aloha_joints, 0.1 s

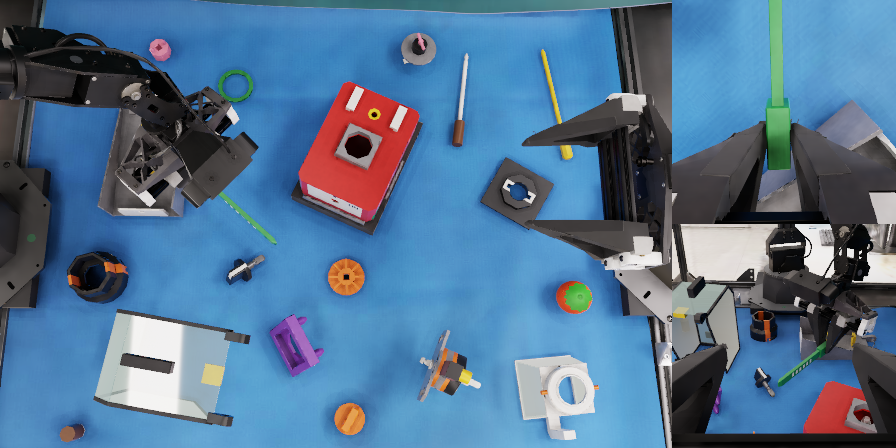R joints 1 -54 70 -1 -16 -1, 2 -181 292, 1 100 -1, 100 -1 3, 68. L joints 20 0 40 -20 45 75, 77 171 60, -16 -14 -98, -76 65 3, 11. Camera -153 3 790, 22 -1 -97, 1 -100 1
[0.341, 0.003, 0.700, -0.341, 0.783, 1.315, 0.16, 0.010, -0.947, 1.225, -0.025, -0.271, -0.025, 1.00]

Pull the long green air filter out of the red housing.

[0.304, 0.067, 0.655, -0.345, 0.755, 1.316, 0.00, 0.010, -0.947, 1.225, -0.025, -0.271, -0.025, 1.00]
